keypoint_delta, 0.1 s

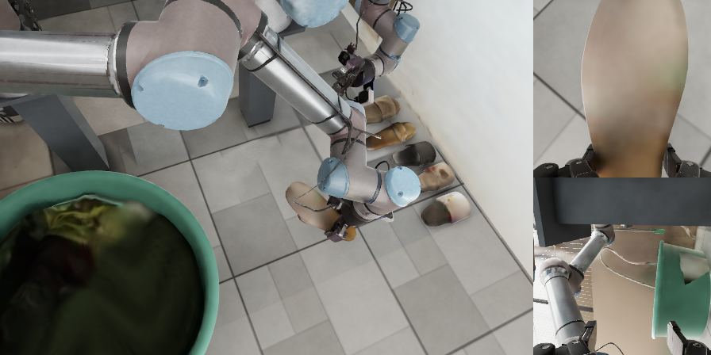R 229 754 663, -75 -24 -62, -22 97 -11, 73. L 249 911 311, -21 98 5, 49 6 87, 67. Camera 1003, 6 90 44, 100 -7 0

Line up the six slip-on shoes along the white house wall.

R500500500499504499501495500 L501493499480498465519503533
